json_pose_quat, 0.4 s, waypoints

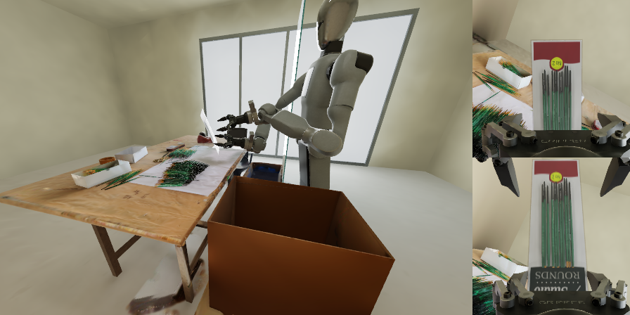R 634 46 159, 98 15 16, 7 -90 42, 79. L 612 85 252, 97 -3 -24, 7 -90 42, 101. Camera 455 953 362, 4 -94 -34, -100 -5 0
{"right": {"position": [0.634, 0.046, 0.159], "rotation": [0.108, 0.622, 0.190, 0.752], "gripper": 0.079}, "left": {"position": [0.612, 0.085, 0.252], "rotation": [0.148, 0.770, 0.164, 0.599], "gripper": 0.101}}

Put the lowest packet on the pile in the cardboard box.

{"right": {"gripper": 0.065}, "left": {"position": [0.661, 0.087, 0.244], "rotation": [0.149, 0.769, 0.164, 0.600], "gripper": 0.102}}
